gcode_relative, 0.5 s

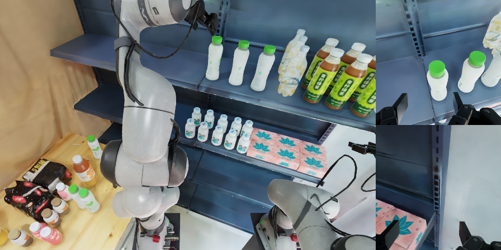R 240 -657 413, 85 0 -53, 0 -100 0, 88. L 403 92 855, 58 -40 -71, -59 -81 -2, 70. Camera -352 166 1118, 71 -2 -71, -1 -100 2

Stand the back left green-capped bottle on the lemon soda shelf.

T2 G91 G1 X1.3 Y-0.9 Z-1.3 A-0.2 B0.0 C0.1 S70.9
